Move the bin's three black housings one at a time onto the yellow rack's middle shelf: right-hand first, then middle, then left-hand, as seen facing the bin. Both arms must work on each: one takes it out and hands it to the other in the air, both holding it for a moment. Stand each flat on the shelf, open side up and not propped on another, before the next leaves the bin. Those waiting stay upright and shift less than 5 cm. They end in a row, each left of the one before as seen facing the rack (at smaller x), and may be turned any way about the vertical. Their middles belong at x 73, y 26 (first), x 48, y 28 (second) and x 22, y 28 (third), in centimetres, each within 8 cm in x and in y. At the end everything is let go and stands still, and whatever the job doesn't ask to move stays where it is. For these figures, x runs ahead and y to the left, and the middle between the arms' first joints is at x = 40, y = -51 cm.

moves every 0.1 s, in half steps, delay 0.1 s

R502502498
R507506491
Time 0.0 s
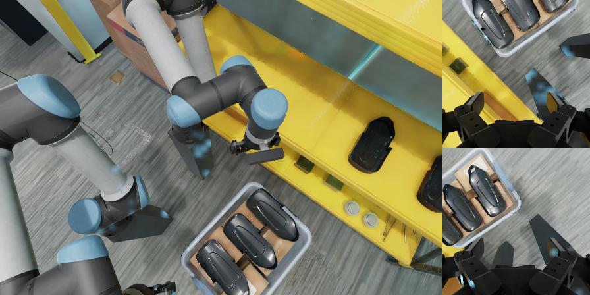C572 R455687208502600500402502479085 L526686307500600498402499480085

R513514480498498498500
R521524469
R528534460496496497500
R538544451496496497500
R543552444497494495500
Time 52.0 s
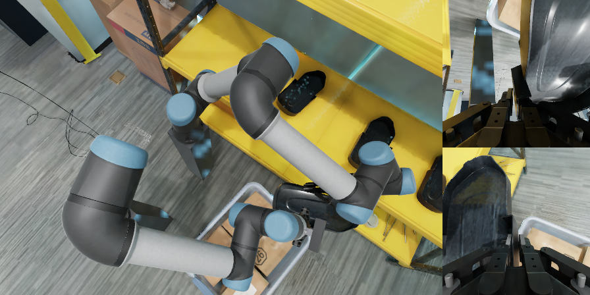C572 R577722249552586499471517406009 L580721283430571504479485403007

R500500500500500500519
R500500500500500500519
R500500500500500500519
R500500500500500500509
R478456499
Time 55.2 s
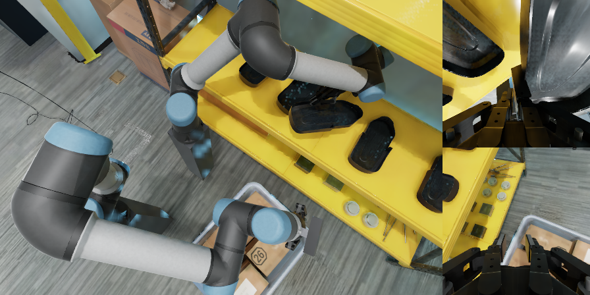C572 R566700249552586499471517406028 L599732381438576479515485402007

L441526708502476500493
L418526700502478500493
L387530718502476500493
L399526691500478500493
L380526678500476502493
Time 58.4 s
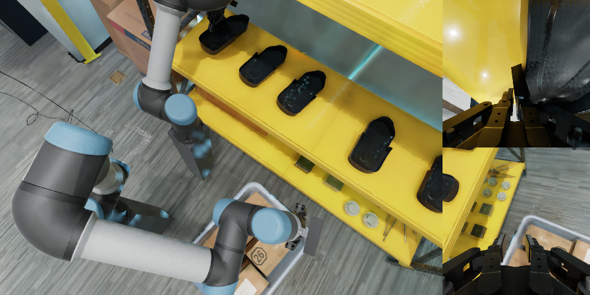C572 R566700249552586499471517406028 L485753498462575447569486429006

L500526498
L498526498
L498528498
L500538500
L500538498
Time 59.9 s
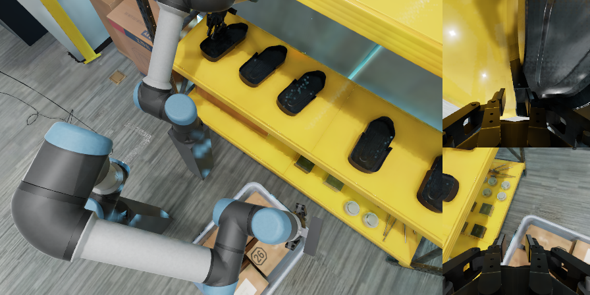C572 R566700249552586499471517406028 L485758497461575446570485430028

L501380504
L502424502
L502462502
L502492502
L502494502
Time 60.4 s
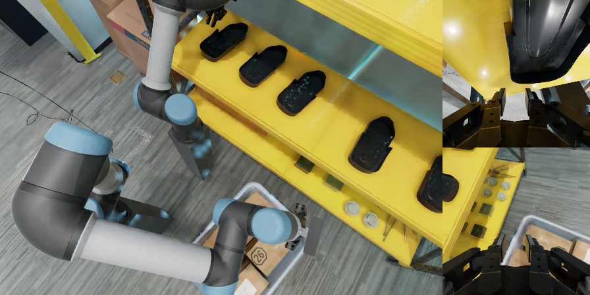C572 R566700249552586499471517406028 L485743497461575446570485430028

L502494502
L502496502
hold
hold
hold
hold
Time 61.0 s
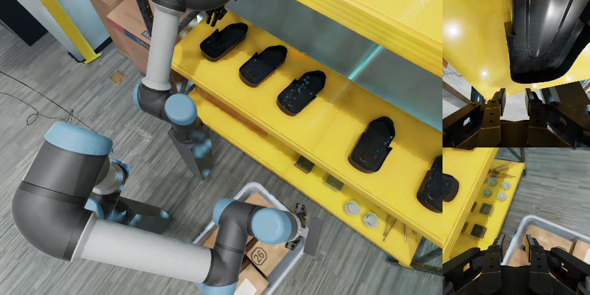C572 R566700249552586499471517406028 L485743498461575446570486430028

hold
hold
hold
hold
hold
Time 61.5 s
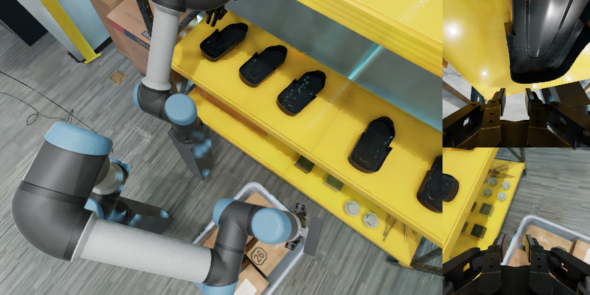C572 R566700249552586499471517406028 L485743498461575446570486430028

hold
hold
hold
hold
hold
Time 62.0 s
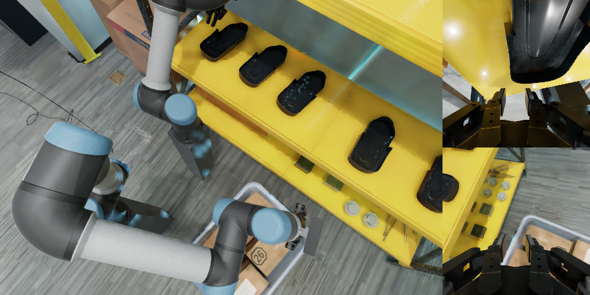C572 R566700249552586499471517406028 L485743498461575446570486430028

done
